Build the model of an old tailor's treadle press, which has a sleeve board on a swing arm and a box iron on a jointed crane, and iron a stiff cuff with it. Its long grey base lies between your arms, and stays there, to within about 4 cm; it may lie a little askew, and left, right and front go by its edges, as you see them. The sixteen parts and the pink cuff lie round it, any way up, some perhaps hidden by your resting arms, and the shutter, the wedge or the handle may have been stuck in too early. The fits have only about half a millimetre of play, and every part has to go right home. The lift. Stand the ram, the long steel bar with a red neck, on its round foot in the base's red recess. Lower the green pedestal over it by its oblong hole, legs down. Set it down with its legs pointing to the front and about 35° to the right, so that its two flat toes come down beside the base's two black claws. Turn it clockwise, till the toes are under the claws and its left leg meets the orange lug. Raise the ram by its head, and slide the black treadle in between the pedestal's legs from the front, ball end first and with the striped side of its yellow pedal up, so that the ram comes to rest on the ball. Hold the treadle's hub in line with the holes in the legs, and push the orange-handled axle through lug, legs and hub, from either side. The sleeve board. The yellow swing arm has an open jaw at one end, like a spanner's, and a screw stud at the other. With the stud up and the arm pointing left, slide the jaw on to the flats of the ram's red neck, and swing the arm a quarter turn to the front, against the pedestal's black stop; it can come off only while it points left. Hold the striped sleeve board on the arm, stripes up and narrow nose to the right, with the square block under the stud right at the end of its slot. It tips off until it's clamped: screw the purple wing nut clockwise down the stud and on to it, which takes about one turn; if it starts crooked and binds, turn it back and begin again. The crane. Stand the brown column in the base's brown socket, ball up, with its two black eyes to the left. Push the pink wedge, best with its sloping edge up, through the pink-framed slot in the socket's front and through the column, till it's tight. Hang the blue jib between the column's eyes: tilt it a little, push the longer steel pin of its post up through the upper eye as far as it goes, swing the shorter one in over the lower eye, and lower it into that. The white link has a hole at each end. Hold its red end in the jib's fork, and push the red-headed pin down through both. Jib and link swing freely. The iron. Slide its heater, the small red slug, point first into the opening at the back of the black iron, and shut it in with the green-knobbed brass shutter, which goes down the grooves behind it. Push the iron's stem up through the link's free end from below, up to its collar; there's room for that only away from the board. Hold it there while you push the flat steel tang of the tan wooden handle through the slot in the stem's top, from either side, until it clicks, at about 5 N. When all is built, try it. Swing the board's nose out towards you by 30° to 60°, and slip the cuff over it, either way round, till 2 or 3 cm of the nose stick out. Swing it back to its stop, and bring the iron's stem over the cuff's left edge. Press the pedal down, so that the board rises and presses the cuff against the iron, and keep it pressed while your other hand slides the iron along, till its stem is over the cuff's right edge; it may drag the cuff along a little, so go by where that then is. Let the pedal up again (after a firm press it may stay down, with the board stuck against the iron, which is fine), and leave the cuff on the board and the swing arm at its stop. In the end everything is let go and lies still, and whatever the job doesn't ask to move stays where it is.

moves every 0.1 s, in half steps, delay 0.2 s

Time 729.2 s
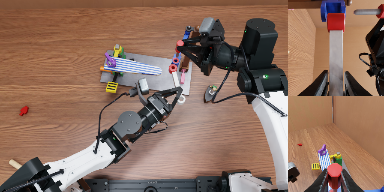C571 R522641336414527543544500590017 L525664313576498565500400497020

L503506503497496503490
L508506503495492504490
L508506503495492504490
L504506507495492504490
L499508511497492503490
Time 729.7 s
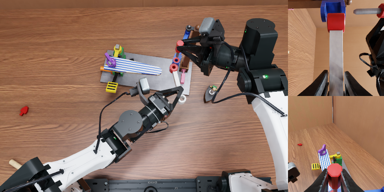C571 R522641336414527543544500590017 L526664313576499565501400498020

L498508510496492501490
L496508511496492501490
L495508510496492501490
L495508510496492501490
L495508510496492501490
L495508510496492501490
L495508510496492501490
L495508510496492501490
L499510511496484501490
L505514512494478502490
L506516513493474504490
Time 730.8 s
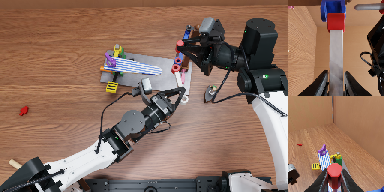C571 R522641336414527543544500590017 L527664313576500565501400498020

L499516520493478504490
L491516524494482502490
L487516522494484502490
L487516519494486502490
L488516516494486502490
